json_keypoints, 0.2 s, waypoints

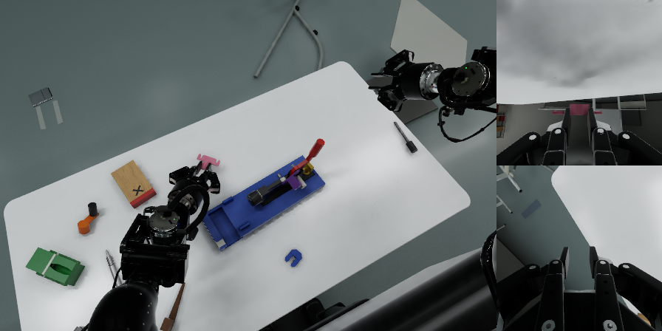R 484 -365 206, 70 5 -71, -63 51 -59, 29. L 542 94 46, 65 -56 -52, 65 76 0, 22. Camera 136 167 847, 40 -20 -89, -45 -89 0
{"right": {"points": [399.2, -370.2, 291.7, 499.0, -377.1, 221.0, 468.0, -352.1, 192.0]}, "left": {"points": [464.2, 160.4, 108.5, 555.7, 109.6, 46.1, 528.0, 77.5, 46.1]}}

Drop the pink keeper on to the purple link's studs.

{"right": {"points": [399.2, -370.2, 291.7, 499.1, -377.3, 221.1, 467.9, -352.0, 191.8]}, "left": {"points": [465.0, 159.1, 110.0, 549.3, 99.5, 48.0, 536.3, 84.3, 48.0]}}
